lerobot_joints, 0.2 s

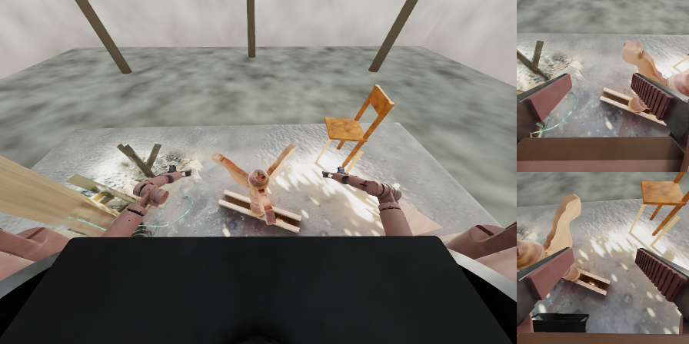R joints -101 85 115 -96 32 45 -15, 574 -442 942, 72 3 -69, 0 -100 -4, 81. L joints -81 -99 94 -99 19 43 -26, 580 444 953, 75 0 -66, 3 -100 2, 81. Torso joints 325. Base. Camera 61 -1 1657, 59 -1 -81, 0 -100 0
{"right_j1.pos": -101.0, "right_j2.pos": 84.7, "right_j3.pos": 115.3, "right_j4.pos": -96.2, "right_j5.pos": 31.6, "right_j6.pos": 45.1, "right_j7.pos": -15.0, "right_grip.pos": 100, "left_j1.pos": -81.4, "left_j2.pos": -99.4, "left_j3.pos": 93.5, "left_j4.pos": -99.1, "left_j5.pos": 18.6, "left_j6.pos": 42.6, "left_j7.pos": -25.7, "left_grip.pos": 100, "t1.pos": 325.0, "forward.pos": 0.0, "left.pos": 0.0, "turn_left.pos": 0.0}

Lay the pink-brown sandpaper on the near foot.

{"right_j1.pos": -101.0, "right_j2.pos": 84.7, "right_j3.pos": 115.3, "right_j4.pos": -96.2, "right_j5.pos": 31.6, "right_j6.pos": 45.1, "right_j7.pos": -15.0, "right_grip.pos": 100, "left_j1.pos": -81.4, "left_j2.pos": -99.4, "left_j3.pos": 93.5, "left_j4.pos": -99.1, "left_j5.pos": 18.6, "left_j6.pos": 42.6, "left_j7.pos": -25.7, "left_grip.pos": 100, "t1.pos": 325.0, "forward.pos": 6.5, "left.pos": 5.7, "turn_left.pos": -1.1}
